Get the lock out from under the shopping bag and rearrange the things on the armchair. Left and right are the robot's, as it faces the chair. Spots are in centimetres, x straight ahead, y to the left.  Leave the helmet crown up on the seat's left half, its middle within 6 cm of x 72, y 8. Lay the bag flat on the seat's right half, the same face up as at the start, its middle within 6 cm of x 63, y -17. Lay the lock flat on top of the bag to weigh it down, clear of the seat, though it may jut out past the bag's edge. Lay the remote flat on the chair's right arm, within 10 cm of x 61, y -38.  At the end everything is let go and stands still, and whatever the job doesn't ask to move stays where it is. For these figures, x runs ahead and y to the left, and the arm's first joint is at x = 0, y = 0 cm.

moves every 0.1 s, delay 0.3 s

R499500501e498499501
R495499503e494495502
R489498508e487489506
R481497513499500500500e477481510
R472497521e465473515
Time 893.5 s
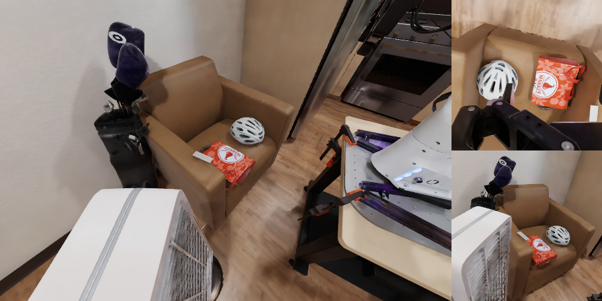C549 R583529358494599511451507413088e695462298

R464497528498501499500e453466521
R456499537498502498500e441462527
R450503545497502497500e430460533
R445509553497502497500e421461540
R441517560497502497500e413465547
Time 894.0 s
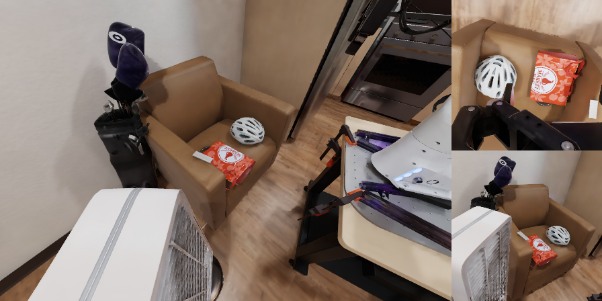C549 R576529361493599510451506413088e688457302

R438526567497502497500e407471554
R437535572497502496500e403480560
R437546577497502496500e400490566
R438556580497503496500e399501572
R441568583497503497500e401513575
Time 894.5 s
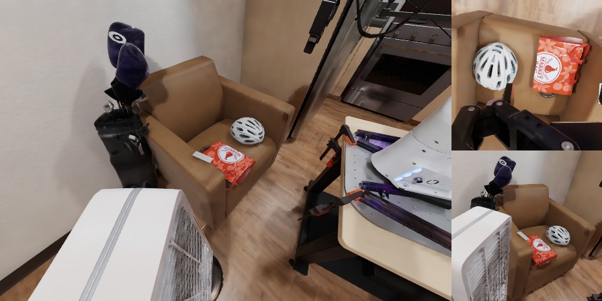C549 R558535377494600507448503415088e664446315

R445578584497503497500e404525577
R451588583497503497500e409537578
R458596580498503497500e416548577
R465602577498502497500e424558575
R472607571498502498500e433566572
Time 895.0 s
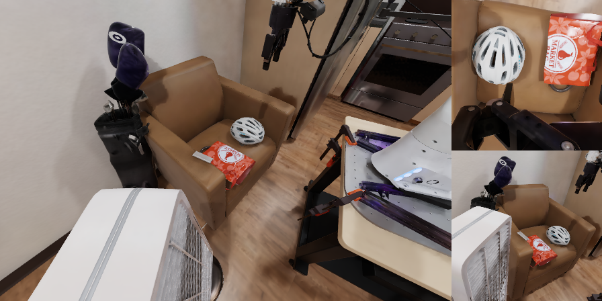C549 R539557403497600503444501417088e633447337

R479609565499502498500e443572567
R487609560499502499500e452575561
R494606553499502499500e461577555
R499601547e469576548
R503593541500501499500e476573541
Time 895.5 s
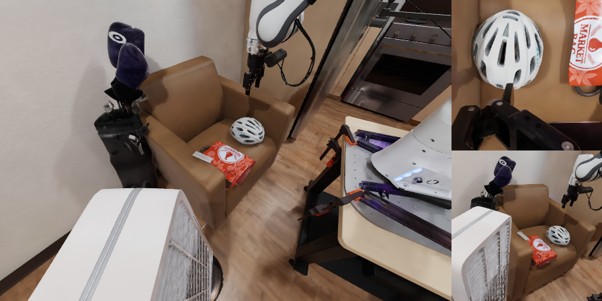C549 R532596426501600500440501420088e608466361

R505584535e482568534
R506573529501501500500e488561528
R506561524e492552522
R505546520e495541516
R502530517e497529511
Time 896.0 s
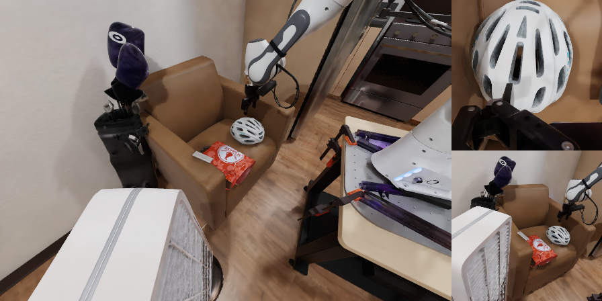C549 R535632437504600498438500422088e598489377

R499514515e499518507
R496504513
R496499511
R497498510
R499499508
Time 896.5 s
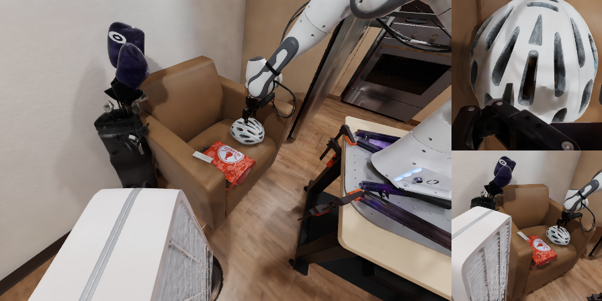C549 R538648440504600498437500423088e596502381

R500500508
R500500507
R501501505
R501501503
hold
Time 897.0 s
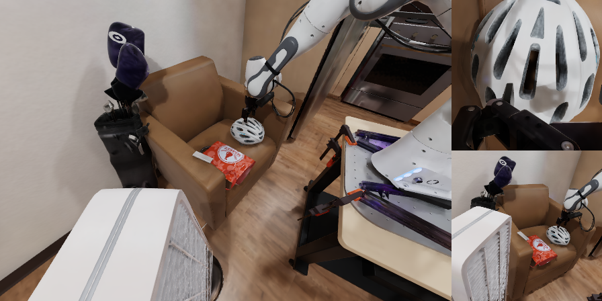C549 R537647442503600498437501422088e596502382

hold
hold
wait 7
R499503499500500499460
R500506499500500499460
R500509499500501499460
